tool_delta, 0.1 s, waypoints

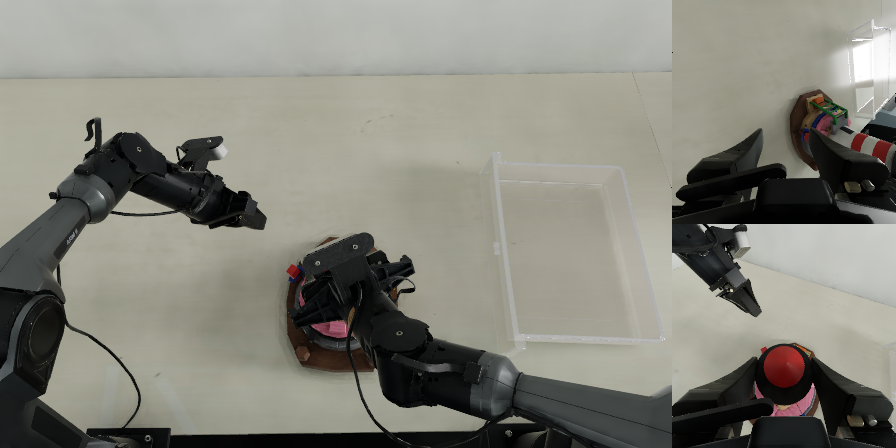R -1 646 232, -30 68 67, 90 -2 43, 66. L -144 711 336, 54 84 4, 81 -50 -30, 57. Camera 834, 0 91 42, 100 0 0

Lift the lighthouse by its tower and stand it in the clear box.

R538507476502507502487 L500500501500500500501
